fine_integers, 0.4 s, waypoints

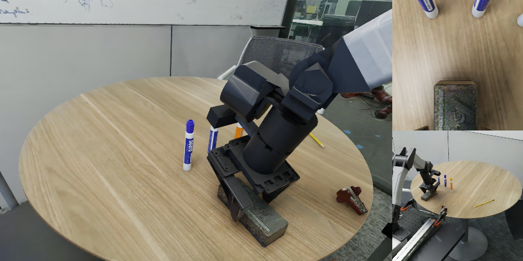R 436 148 22, 33 -1 -94, 0 -100 1, 74. Camera 268 403 334, 71 -50 -51, -53 -84 8
43631,14780,2222,30902,70,5221,7393

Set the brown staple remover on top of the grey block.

44033,11434,9945,31108,-679,6232,7377
